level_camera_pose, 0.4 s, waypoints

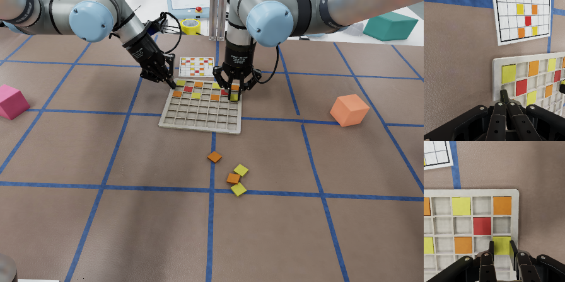R 83 477 612, 0 100 0, 100 0 -10, 25. L -105 479 659, 54 84 -5, 83 -55 -9, 0. Camera 500, 3 75 67, 100 -3 0
R521619403500600500600500490025 L474620415554584495583445491000

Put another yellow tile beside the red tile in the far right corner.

R521620403500600500600500490004 L474620414554584494583446491000
